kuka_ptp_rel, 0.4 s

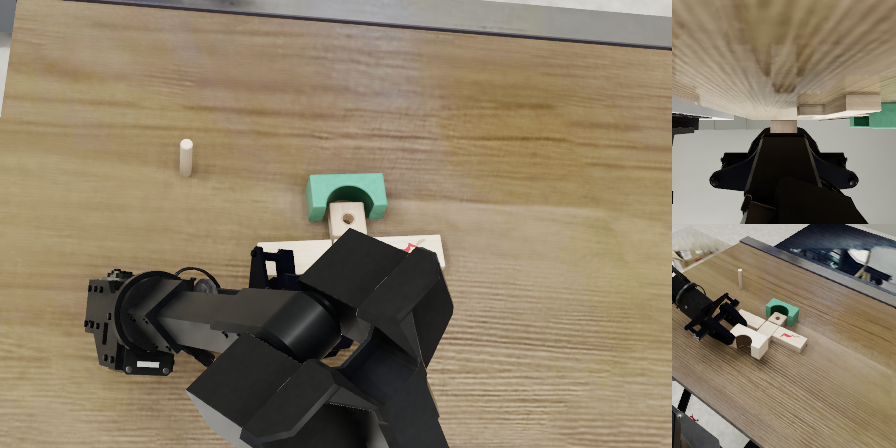R joints 46 34 25 -44 89 -22, 227 75 43, 7 -93 -37, 100 7 0, 28. Camera 0 185 710, 41 -16 -90, -4 -99 15

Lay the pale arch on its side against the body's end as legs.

PTP_REL {A1 -0.88, A2 3.78, A3 -1.20, A4 -0.20, A5 -2.17, A6 1.48}
GRIP(17.6)
